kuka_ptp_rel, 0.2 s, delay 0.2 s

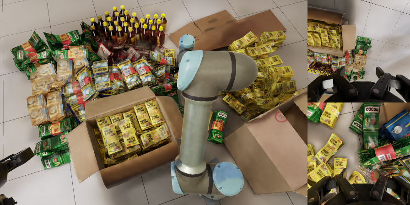R joints 57 -50 101 -142 -91 -7, 593 -478 167, 1 0 -100, 43 90 0, 79. L joints 72 -128 113 -104 -83 -14, 370 307 664, 49 -2 -87, 2 100 -1, 88. Camera 89 12 1247, 36 -21 -91, -51 -86 0

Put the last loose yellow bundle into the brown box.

R: PTP_REL {A1 -3.65, A2 3.76, A3 -1.38, A4 -2.56, A5 0.16, A6 -2.01}
R: GRIP(78.4)
